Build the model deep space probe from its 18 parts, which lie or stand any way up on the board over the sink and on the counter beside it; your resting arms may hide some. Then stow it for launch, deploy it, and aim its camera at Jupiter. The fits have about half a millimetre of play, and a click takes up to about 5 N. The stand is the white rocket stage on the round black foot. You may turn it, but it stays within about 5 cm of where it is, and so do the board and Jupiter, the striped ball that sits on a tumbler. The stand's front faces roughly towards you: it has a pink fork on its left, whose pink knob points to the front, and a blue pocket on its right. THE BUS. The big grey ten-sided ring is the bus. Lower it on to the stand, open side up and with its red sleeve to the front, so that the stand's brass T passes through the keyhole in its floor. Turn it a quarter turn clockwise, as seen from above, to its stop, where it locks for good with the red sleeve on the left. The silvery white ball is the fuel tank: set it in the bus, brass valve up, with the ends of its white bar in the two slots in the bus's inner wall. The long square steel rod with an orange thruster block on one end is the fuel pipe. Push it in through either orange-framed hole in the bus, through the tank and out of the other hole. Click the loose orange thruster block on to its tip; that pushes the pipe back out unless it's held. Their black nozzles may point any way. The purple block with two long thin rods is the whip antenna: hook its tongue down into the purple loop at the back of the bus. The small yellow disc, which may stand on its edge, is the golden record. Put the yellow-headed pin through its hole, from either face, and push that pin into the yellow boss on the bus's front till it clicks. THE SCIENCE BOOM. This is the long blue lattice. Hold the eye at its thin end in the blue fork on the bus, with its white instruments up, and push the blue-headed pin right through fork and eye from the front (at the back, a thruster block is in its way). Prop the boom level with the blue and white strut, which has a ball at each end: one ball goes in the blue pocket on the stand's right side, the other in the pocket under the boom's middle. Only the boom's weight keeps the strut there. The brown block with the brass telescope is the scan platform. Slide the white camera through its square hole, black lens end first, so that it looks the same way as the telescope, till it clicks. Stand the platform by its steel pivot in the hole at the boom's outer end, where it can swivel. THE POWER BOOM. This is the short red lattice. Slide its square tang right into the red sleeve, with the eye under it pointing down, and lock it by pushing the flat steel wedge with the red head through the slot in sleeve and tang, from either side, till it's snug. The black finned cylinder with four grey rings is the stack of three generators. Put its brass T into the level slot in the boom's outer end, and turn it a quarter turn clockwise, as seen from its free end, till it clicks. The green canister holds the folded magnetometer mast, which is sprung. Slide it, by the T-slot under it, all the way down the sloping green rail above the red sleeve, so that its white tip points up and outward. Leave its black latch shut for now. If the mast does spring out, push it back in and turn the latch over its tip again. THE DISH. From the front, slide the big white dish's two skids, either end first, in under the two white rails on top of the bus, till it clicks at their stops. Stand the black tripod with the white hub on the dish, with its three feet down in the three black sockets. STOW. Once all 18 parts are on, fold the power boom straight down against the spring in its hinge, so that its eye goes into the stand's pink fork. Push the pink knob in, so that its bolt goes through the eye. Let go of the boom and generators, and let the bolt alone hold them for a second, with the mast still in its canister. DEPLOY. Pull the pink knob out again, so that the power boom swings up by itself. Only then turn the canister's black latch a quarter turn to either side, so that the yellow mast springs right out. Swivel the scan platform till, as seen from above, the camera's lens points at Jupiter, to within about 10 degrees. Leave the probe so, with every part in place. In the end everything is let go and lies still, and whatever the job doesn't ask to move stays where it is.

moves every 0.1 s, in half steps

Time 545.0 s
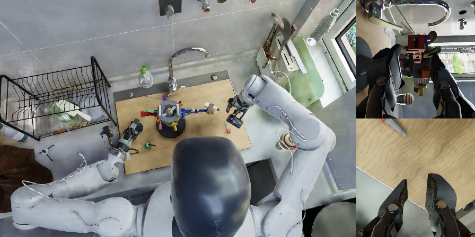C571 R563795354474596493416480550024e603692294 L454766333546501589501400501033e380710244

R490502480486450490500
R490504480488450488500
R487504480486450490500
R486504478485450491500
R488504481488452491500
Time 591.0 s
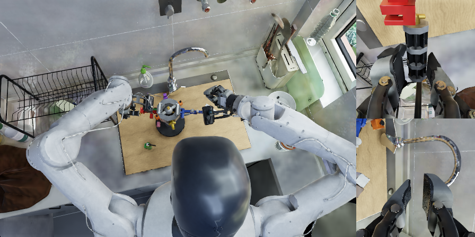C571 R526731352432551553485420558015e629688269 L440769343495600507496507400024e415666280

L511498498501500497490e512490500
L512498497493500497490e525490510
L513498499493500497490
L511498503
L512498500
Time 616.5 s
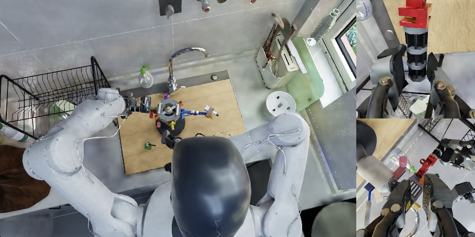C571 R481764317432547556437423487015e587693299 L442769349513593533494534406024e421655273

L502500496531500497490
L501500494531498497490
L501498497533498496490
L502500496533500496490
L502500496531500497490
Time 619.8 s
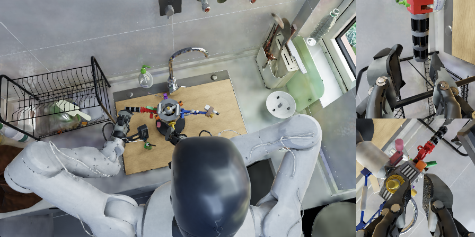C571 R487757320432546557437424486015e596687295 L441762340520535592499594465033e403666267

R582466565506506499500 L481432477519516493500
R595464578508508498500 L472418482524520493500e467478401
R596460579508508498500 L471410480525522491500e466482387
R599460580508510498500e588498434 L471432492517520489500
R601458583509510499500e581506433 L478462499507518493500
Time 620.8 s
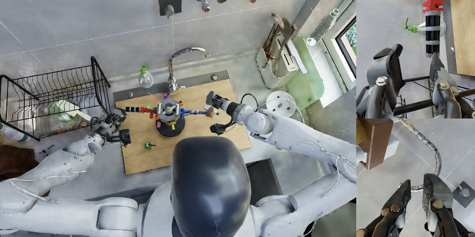C571 R531743355434545560436425486015e628685269 L438758340554533577499592461033e389672245

R567498555490494506500e517522489 L506560522479510496500
R537502529495496503500e510518496 L503532512489504497500
R517500516 L501508506
hold
hold
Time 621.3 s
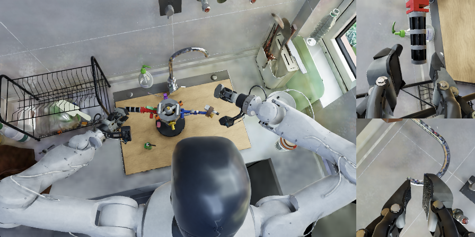C571 R537743360432546556437423487015e630687267 L439764343557538573499589455033e387679248

hold
L508510514499500498500
L520520528498500497500
L521518530
L517514524
L516510518
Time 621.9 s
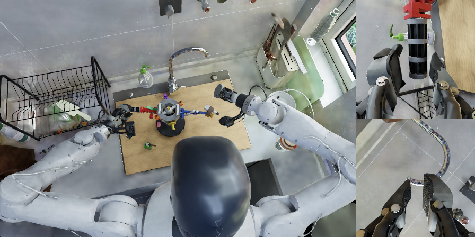C571 R537743360432546556437423487015e630687267 L443768349557538573500589454033e385686251

L514510515
L507506507
L501504502
hold
hold
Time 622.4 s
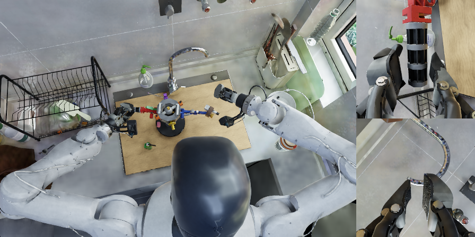C571 R537743360432546556437423487015e630687267 L444769350557537573501589454033e385687253

L502500499499498498468
L500500500500498500468
L502500499500500500476
L502500499500500500476
L502500499500500500476
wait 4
L502498499512500500490
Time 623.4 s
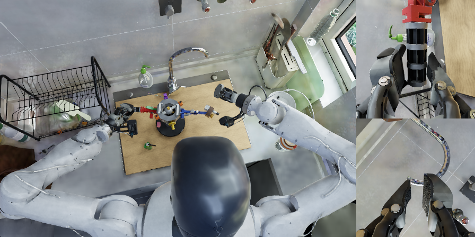C571 R537743360432546556437423487015e630687267 L444768350557536574501590456025e385688253

L500496500522498501490
L502500499525498499490
L502500499528500497490
L500500500530500496490
L500502500531500497490
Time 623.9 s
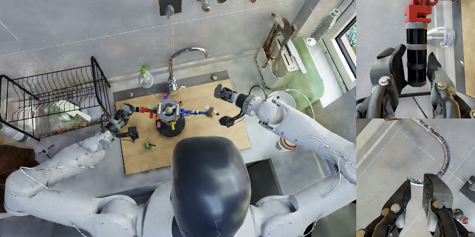C571 R537743360432546556437423487015e630687267 L444767350556515581503598481025e384694255

L502502499525500499490
L502504499516500499490e497534502
L500502500513500499490e493536493
L500500500515500498490
L500502500513500499490
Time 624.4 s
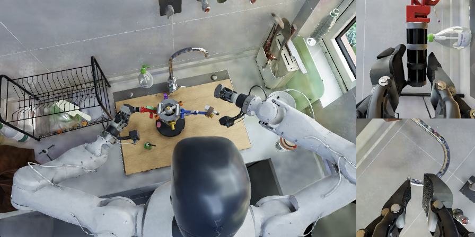C571 R537743360432546556437423487015e630687267 L444767350556500583504600497025e384701258

L500502500513500499490e501524506
L500502500507500500490e498520497
hold
hold
hold
L500500500500500500514
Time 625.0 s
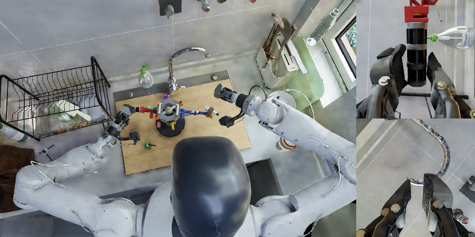C571 R537743360432546556437423487015e630687267 L444767350556496583504600501026e384703259

L500500500500500500509
L500500500500500500506
hold
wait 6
L491500485500500500505
L480500468500500500505
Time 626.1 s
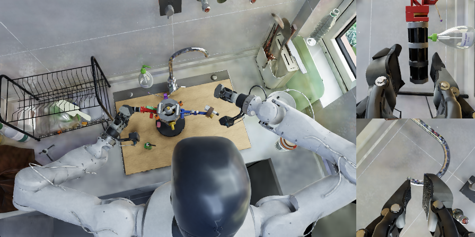C571 R537743360432546556437423487015e630687267 L443767348556496583504600502036e383704256

L475502459497498499500
L475500459496498498500e480520418
L498494471487498494500e484522413
L515492482477496493500
L533482485469496488500
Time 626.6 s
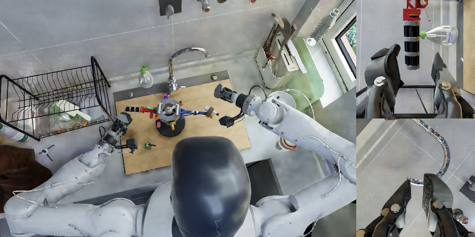C571 R537743360432546556437423487015e630687267 L442769340555508583507599486038e380708237

L539478483466496486500
L547472481463496485500
L548474480460496485500
L551474480458496486500
L553476479456496485500
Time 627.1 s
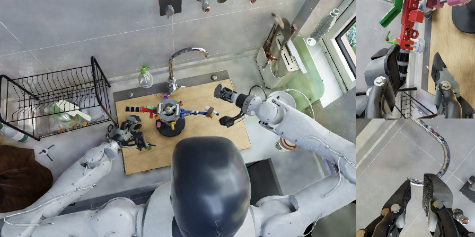C571 R537743360432546556437423487015e630687267 L454766334554535577520583448038e380711226

L553476479458496486500
L551478480459498487500
L550480481461498486500
L546480483462498488500
L545484482463498490500
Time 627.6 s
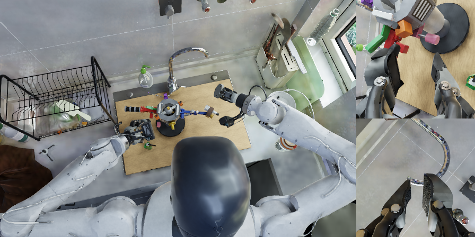C571 R537743360432546556437423487015e630687267 L466763327557556560531554421038e379708233

L546482483464498492500
L545486482463498490500
L543486483463498490500
L541488482460498492500
L542488484461498494500
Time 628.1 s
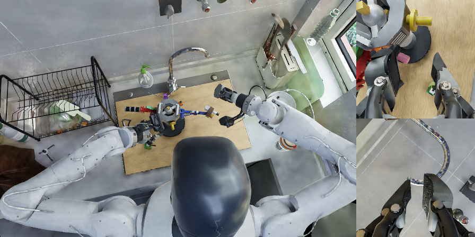C571 R537743360432546556437423487015e630687267 L478761321562569538536518409038e381700248

L528496485466502509500
L516506483470506523500
L500512488483512537500
L486518492493516546500
L481518493494518548500
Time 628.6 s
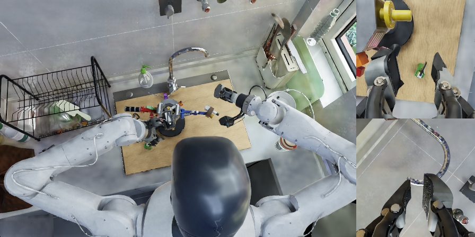C571 R537743360432546556437423487015e630687267 L478764316540590518525508404038e390687265

L481520493494518548500
L481520495496518547500
L481520493496518547500
L481520493497518549500
L481522493497518549500
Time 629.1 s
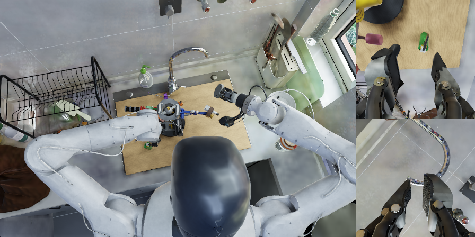C571 R537743360432546556437423487015e630687267 L472769314500599511504511401038e408675281

L480522491494516548500
L478524490493516549500
L479524492493516546500e612466541
L480524491495516545500e620468531
L481530495498514539500
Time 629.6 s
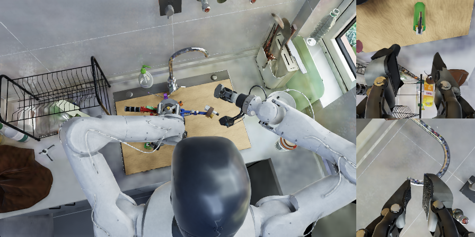C571 R537743360432546556437423487015e630687267 L468774311464593509487504401038e431669291

L486542497499510529500
L489568497499504517500e577520525
L492586498498502508500e572530526
L489578502499502506500
L493568500
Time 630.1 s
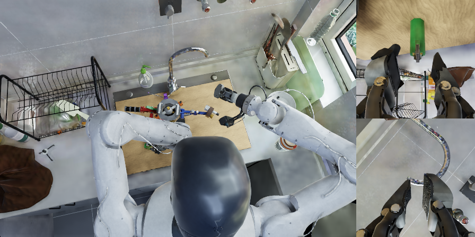C571 R537743360432546556437423487015e630687267 L466791311451587510481501402038e449675298

L496538500
L497512499
hold
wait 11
L485522502
L472546503
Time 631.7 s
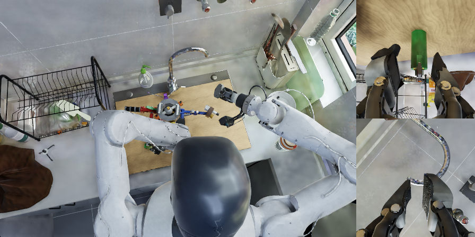C571 R537743360432546556437423487015e630687267 L464797312451587511481502402038e450680300

L468552501
L472546501
L479534501
L485524498
L493510500
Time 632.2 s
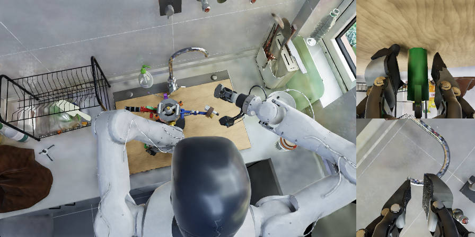C571 R537743360432546556437423487015e630687267 L459806312451587510482501402038e449686302

L497504499
hold
hold
hold
hold
hold
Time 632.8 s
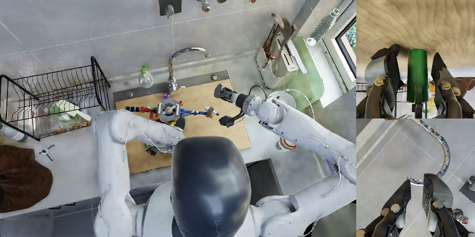C571 R537743360432546556437423487015e630687267 L459806312451587510482501402038e449686302

L497500499500498500463
L497500499500498500462
L499502498500500500475
L499502498500500500475
L499500498500500500475
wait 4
L499488498
L499474498
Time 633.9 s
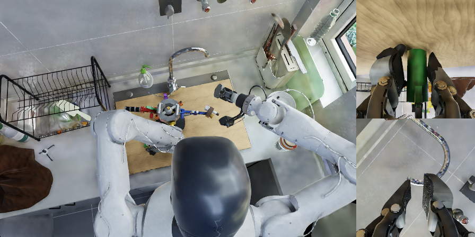C571 R537743360432546556437423487015e630687267 L458805312451587510482501402026e448685302

L500458500
L503448501
L504464502
L504486502
L502496499
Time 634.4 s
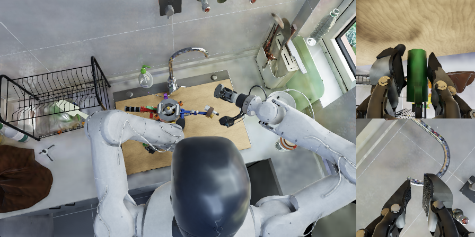C571 R537743360432546556437423487015e630687267 L458798313451587510482502402026e446679300

L502498496
L502498496
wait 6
L514490496502498487490
L528480492502498473490
L542468488504498460490
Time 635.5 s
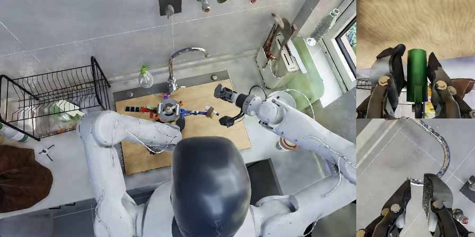C571 R537743360432546556437423487015e630687267 L461796311459591510483503401026e442676298

L549462484504496453490
L555456483505496447490
L556454484504496446490
L557454481504496446490
L557456481504496446490
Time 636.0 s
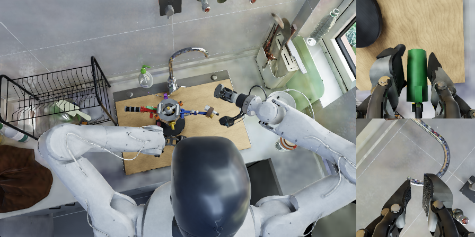C571 R537743360432546556437423487015e630687267 L477785306509599513491514401026e415672284

L555460483504496446490
L553464484504494446490
L554480488501494448490
L556496496498496447490
L555518506495494447490
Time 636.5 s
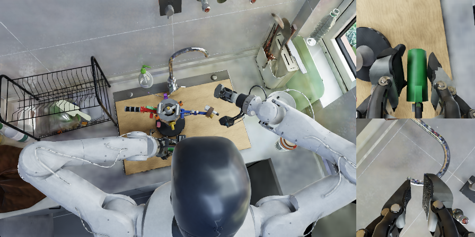C571 R537743360432546556437423487015e630687267 L491779304551584516501518402026e398681274

L553534514494494448490
L552542515490494450490
L552544515490494450490
L554544516492496449490
L555546513492496449490
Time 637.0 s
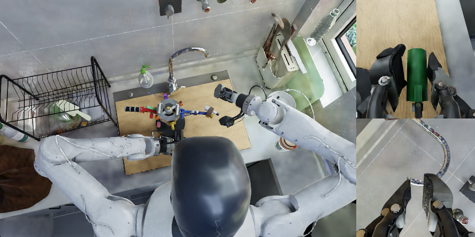C571 R537743360432546556437423487015e630687267 L509788309587546516514508401026e400702283

L549544514492496453490
L547542511493496458490
L533542508496498470490
L524544504497498480490
L511546503498500489490
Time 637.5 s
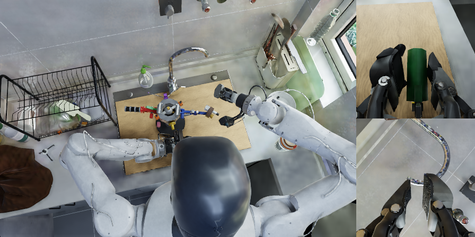C571 R537743360432546556437423487015e630687267 L518796312596520517518500402026e408721290

L503550498
L499538498
L501524497
L499514498
L500500500
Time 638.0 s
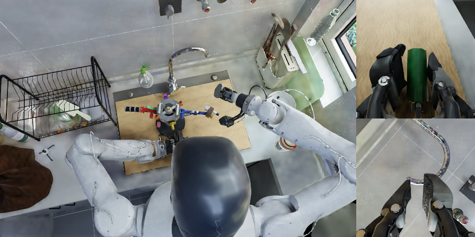C571 R537743361432546557437423487015e630687267 L519802312597518517517499401026e411726290

L500500500
R499504498 L501490502
R499504498 L501490502
R500504500 L500494500
hold
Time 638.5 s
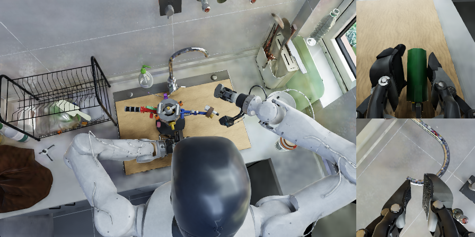C571 R537743360431546557437423487015e630687267 L519800312597518517517500401026e410724290

hold
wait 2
L482486485
L466472472
L465482470
L471496476
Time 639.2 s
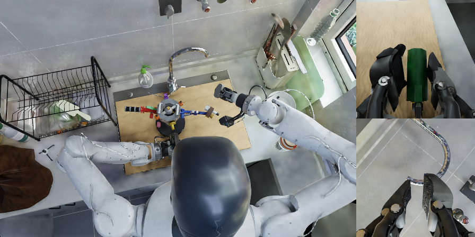C571 R537743361432546557437423487015e630687267 L513797307597518517517499401026e406721287

L484520486
L494538494
L498536497
L499524498
L502512499
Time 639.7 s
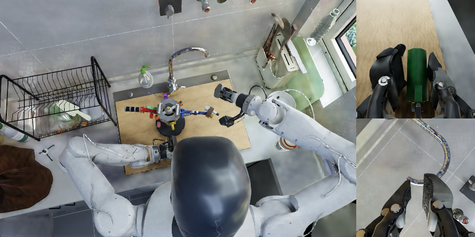C571 R537743361432546557437423487015e630687267 L512802306597518517517499401026e406724287

L500500500
L500500500
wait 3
L506484510
L514468519
L516476523
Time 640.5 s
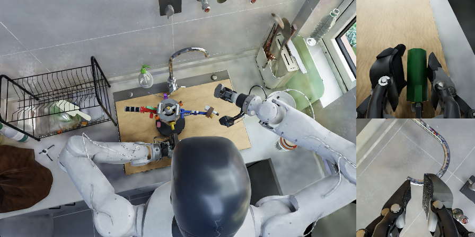C571 R537743361432546557437423487015e630687267 L514799309597519517517499401026e407722288

L513496518
L508520509
L502532503
L500528500
L499518498
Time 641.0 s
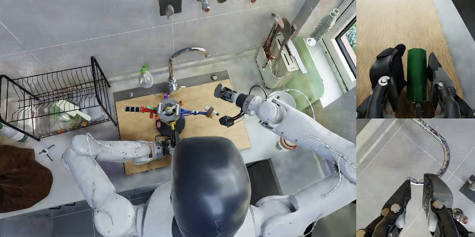C571 R537743361432546557437423487015e630687267 L515802311597518517517499401026e409724289

L500500500
L500500500
L501488502
L501488502
L501494502
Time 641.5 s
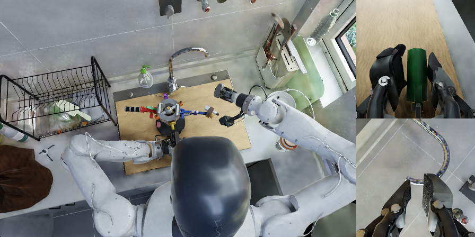C571 R537743361432546557437423486015e630687267 L515801311597518517517500401026e408723288

hold
hold
L484488489
L466478479
L456474475
L458474474
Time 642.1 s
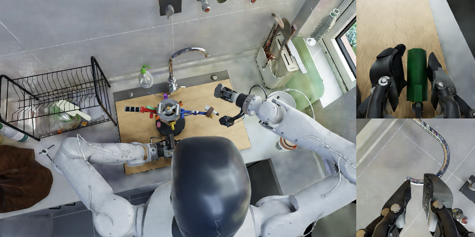C571 R537743361432546557437423486015e630687267 L508797307597519517517500401026e403720285

L472496482
L484518489
L491530494
L495534496
L499528498
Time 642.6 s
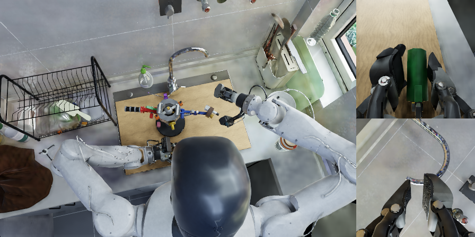C571 R537743361432546557437423486015e630687267 L505801305597519517517499401026e402721284

L502518499
L500506500
R501504497 L500500500
R501504497 L500500500
R501506497 L502496499
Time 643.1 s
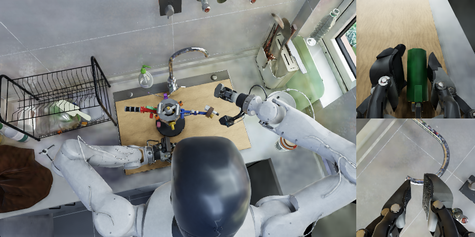C571 R537743361432546557437423486015e630687267 L505801305597518517517499401026e402722284

R499504498 L502494499
L500494500
hold
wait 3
L516484511
L531470523
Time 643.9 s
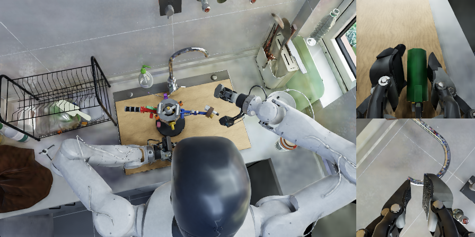C571 R537743360432546557437423487015e630687267 L506799306597519517517499401026e403721285

L536472527
L530488522
L516518511
L506538506
L501534502
